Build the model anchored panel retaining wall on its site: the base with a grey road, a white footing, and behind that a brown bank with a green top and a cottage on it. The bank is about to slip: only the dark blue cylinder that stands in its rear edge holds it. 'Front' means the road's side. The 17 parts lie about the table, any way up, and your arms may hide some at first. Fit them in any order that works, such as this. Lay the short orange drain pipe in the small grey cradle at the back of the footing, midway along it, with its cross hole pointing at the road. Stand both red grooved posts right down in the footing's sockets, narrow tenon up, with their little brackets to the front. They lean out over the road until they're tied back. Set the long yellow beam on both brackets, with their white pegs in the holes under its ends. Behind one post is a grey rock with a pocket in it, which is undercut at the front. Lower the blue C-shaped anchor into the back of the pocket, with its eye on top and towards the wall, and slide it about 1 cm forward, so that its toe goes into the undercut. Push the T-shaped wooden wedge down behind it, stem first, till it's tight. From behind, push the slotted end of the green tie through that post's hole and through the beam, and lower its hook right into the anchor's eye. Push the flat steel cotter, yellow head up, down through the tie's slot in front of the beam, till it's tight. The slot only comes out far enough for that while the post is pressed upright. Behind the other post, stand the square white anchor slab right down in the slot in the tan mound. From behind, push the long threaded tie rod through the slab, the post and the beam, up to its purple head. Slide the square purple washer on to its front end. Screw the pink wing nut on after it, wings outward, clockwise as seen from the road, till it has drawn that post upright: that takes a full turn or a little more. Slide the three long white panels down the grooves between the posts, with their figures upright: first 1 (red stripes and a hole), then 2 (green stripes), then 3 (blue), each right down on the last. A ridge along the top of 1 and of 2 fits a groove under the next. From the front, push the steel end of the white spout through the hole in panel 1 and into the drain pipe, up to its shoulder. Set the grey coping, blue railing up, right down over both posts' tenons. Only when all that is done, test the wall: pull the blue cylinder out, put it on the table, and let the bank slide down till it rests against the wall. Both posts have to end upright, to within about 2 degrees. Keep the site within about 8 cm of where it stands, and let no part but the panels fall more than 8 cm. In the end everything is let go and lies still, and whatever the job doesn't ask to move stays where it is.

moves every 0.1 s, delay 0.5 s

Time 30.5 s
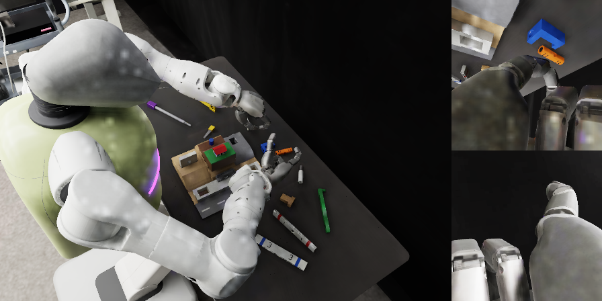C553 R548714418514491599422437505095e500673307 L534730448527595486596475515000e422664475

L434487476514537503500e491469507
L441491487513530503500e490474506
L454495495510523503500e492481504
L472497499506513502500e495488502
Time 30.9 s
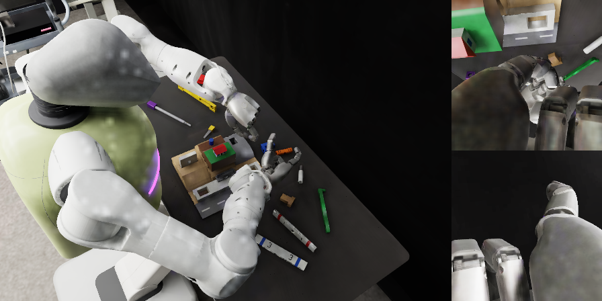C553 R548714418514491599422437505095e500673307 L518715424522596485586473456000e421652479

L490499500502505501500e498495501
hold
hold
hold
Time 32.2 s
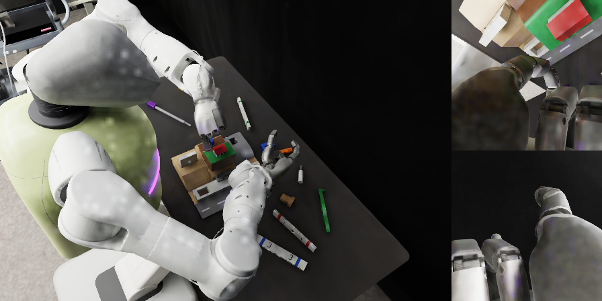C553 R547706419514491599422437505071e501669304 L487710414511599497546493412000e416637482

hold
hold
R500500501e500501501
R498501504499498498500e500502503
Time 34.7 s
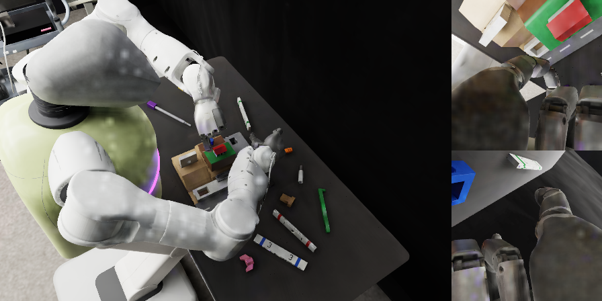C553 R537733443485565574402498482071e500677328 L487710414511599497546493412000e416637482

R505507499494500494500e498502506
R503504500496500496500e498501504
Re499500502
hold
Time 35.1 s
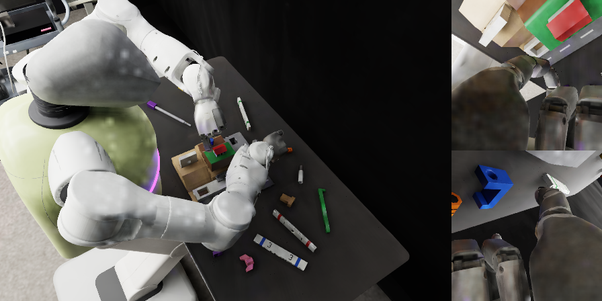C553 R541741443498580560403513479071e499678334 L487710414511599497546493412000e416637482

hold
hold
hold
R500506501
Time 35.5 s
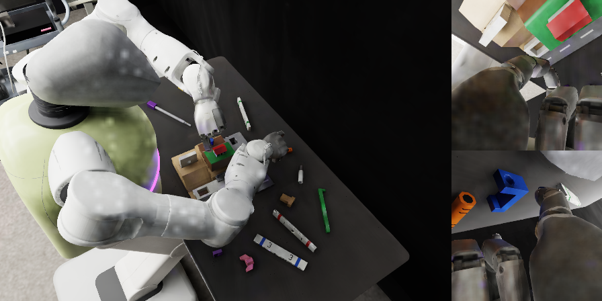C553 R543743443504585553405519477071e498679336 L487710414511599497546493412000e416637482

R501511502
R500513503501499501500
R501511503501499501492
R501509502500500500492
R500507502500500500492
R500507502
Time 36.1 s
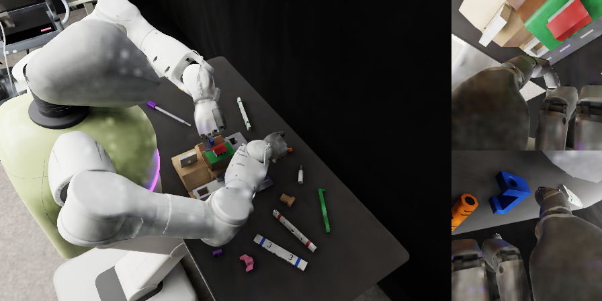C553 R543745443504585553405519477071e497680337 L487710414511599497546493412000e416637482

R500503501
hold
R500500500500500500460
R500500500500500500460
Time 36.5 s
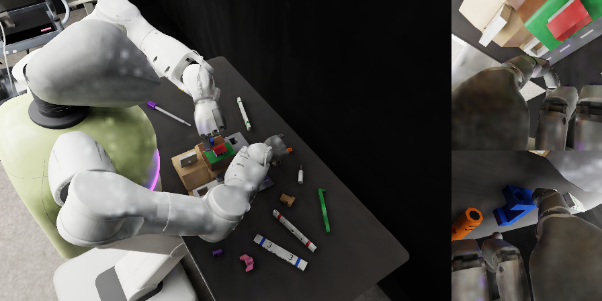C553 R544750444503585553405519476063e495681340 L487710414511599497546493412000e416637482

R500500500500500500460
R500500500500500500460
R500500500500500500460
R500499499
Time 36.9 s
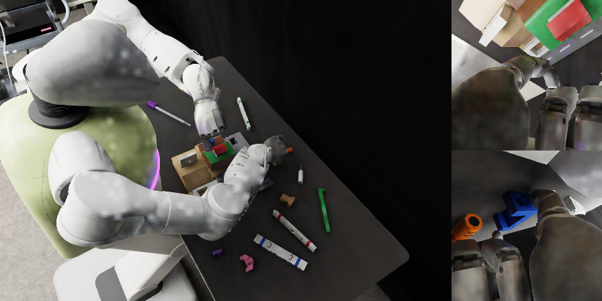C553 R543751444503585553405518476055e495682341 L487710414511599497546493412000e416637482

R500497499
R501493500
R501490500
R501479500
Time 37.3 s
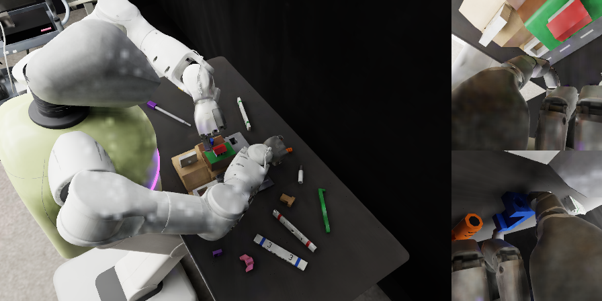C553 R543751444503585553405518476051e495682341 L487710414511599497546493412000e416637482

R501468500
R501479499
R501495499
hold
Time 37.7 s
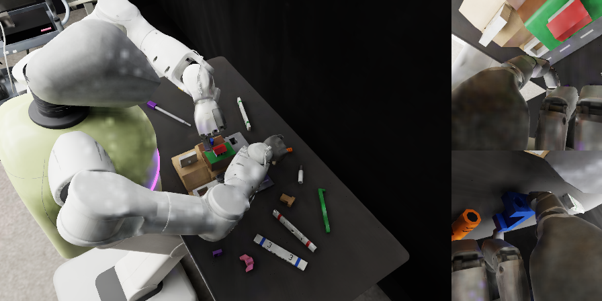C553 R543749444503585553405518476051e496681340 L487710414511599497546493412000e416637482

hold
hold
hold
R500501499500500502490e500500499
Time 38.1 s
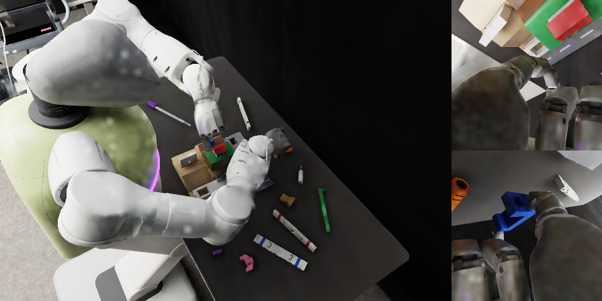C553 R544740444503585553405519476051e499678337 L487710414511599497546493412000e416637482

R500501496499501506490e501499498
R500501493498503512490e502498497
R499499490498504518490e503497495
R496496489499503523490e503496494
R491490490500502526490e504495493
R486482493502501528490e504494493
R483474494504498529490e504494493
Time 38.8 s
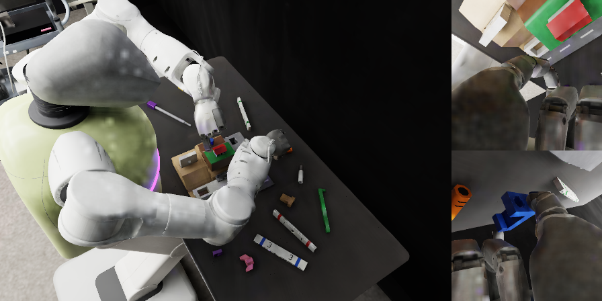C553 R543741443498585552403511477051e499678336 L487710414511599497546493412000e416637482

R481465496507496529490e504494492
R481458497509495527490e504494492
R483454496511493524490e503495492
R486454495511493520490e503496493
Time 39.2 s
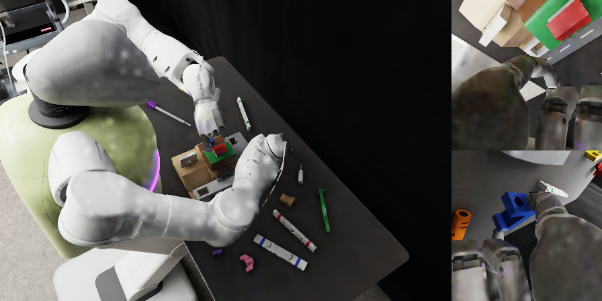C553 R540738439469580552405476481051e500676334 L487710414511599497546493412000e416637482

R489457495510494516490e502496494
R493467496508495511490e502497496
R497480497505497506490e501498498
R499492498502499502490e501499499
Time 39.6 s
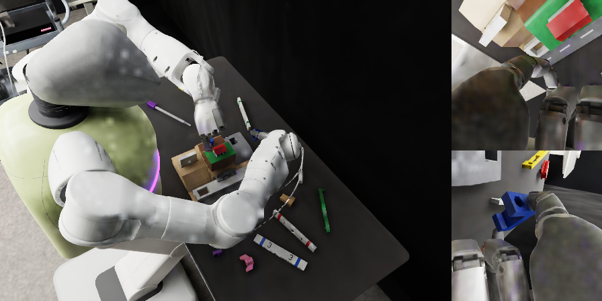C553 R531723438436553556425441470051e502673331 L487710414511599497546493412000e416637482

hold
hold
hold
hold
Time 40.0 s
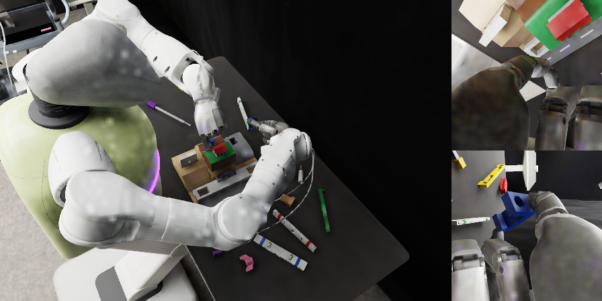C553 R526707436422530555442432456051e502672329 L487710414511599497546493412000e416637482

L500489500498492500500
L500477500495485499500
L501473502494483498500
L500474502495482499500e481488507
L500474501495482499500e482488505
L500473501494483499500
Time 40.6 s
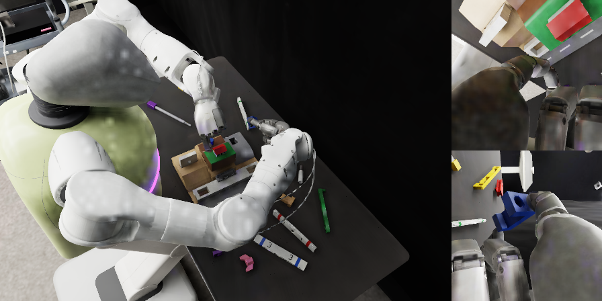C553 R526706436422529555443432455051e503672328 L487709414510599497548492413000e415637483

L500474501494483499500
L501474501495483499500
L500485501497490499500
L500496501
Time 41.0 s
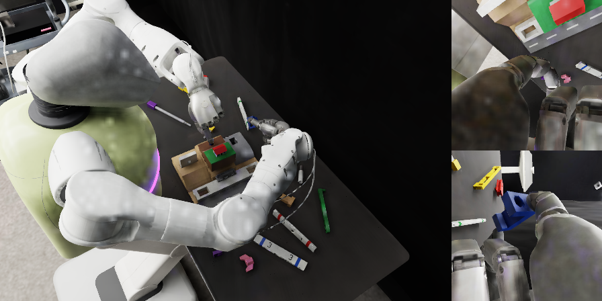C553 R526706436422529555443432455051e503672328 L487698414513599491568485429000e407634486

hold
hold
hold
L506500503500499500500e502503500
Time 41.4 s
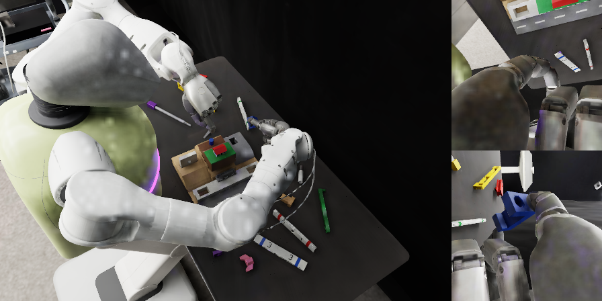C553 R526706436422529555443432455051e503672328 L487688414517598487583479448000e401633488

L521498508499495498500e508511499
L538498515498491497500e514522498
L549500522496487497500e518532496
L552503529494483498500e517539494
L548509535493481499500e514542492
L539515537492482501500e510540491
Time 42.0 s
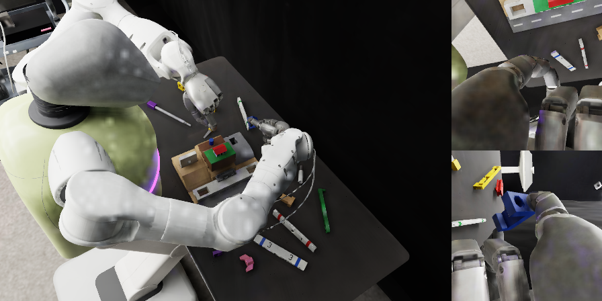C553 R526706436422529555443432455051e503672328 L490687416519597487584477451000e401635488

L527518532493485503500e506532492
L514514520495490503500e503520494
L505506508498496501500e501508498
L501501502
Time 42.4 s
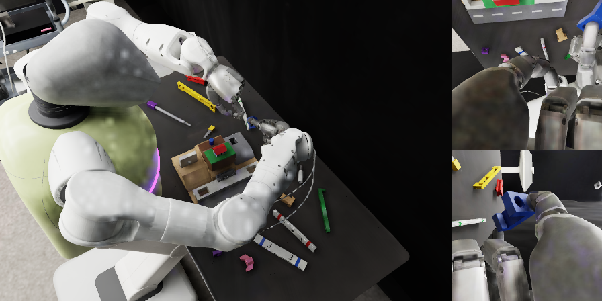C553 R526706436422529555443432455051e503672328 L510687427526595485591471472000e407648486

hold
hold
hold
L501502500500500500540
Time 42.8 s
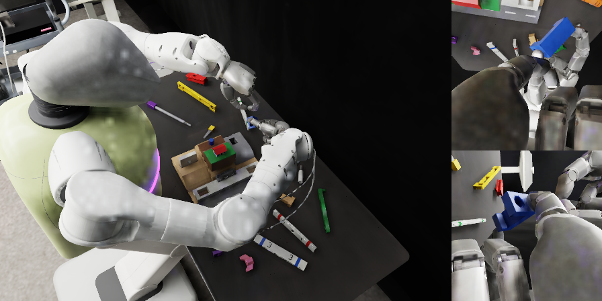C553 R526706436422529555443432455051e503672328 L520693438526595482596472492000e410659483

L501504499500500500540
L501504499500500500526
L501504499500500500505
L501505499
L502506499
L502506499
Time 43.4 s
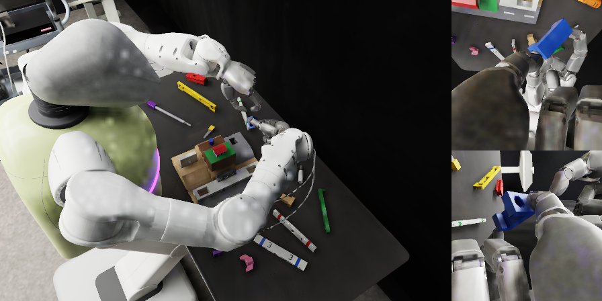C553 R526706436422529555443432455051e503672328 L521693438526595482596472492024e410660483

L501505499
L501505499
L501505499
L501504499
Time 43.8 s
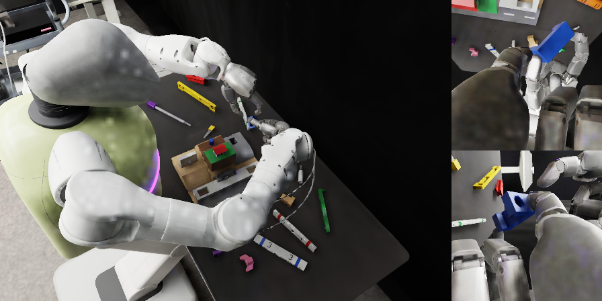C553 R526706436422529555443432455051e503672328 L521695438526595482596472492038e410660483

L501502500
L501502500500501500493
L501503499500501500493
L501504499
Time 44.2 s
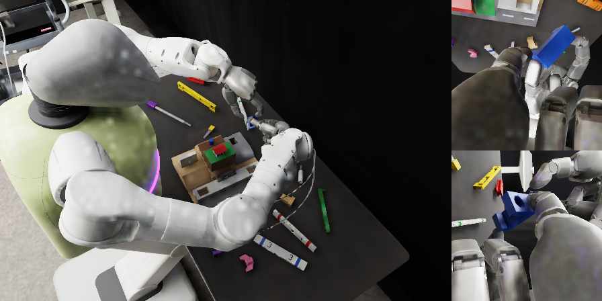C553 R526706436422529555443432455051e503672328 L522697437526595482596472492038e411661482

L501504499
L501503499
L501503499
L501504499
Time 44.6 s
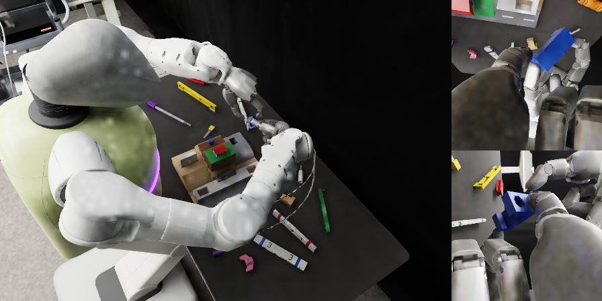C553 R526706436422529555443432455051e503672328 L522698437526595482596472491036e411661482

L500504499
L500503500
L501502500500500500467
L500501500500500500467
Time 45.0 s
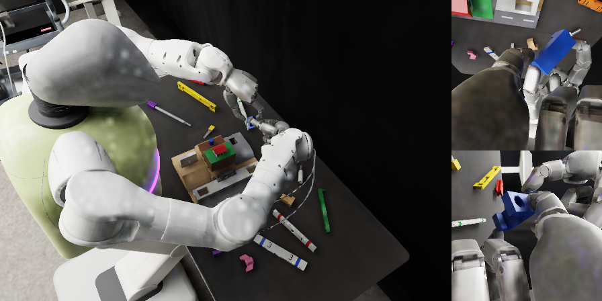C553 R526706436422529555443432455051e503672328 L523700437526595482596472491034e412662482

L500500500500500500482
L500500500500500500482
L500500500500500500482
hold
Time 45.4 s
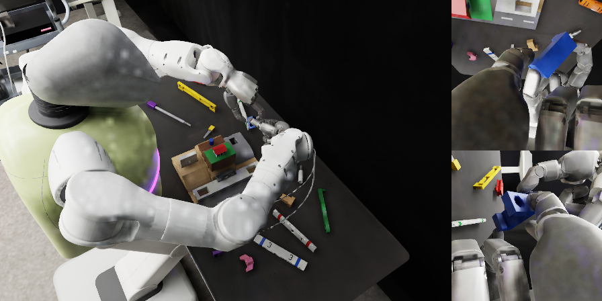C553 R527706436422529555442432455051e503672328 L523701437526595482596472491027e412662481

hold
hold
hold
R500500500500500500514
R500500500500500500508
R500500500500500500508
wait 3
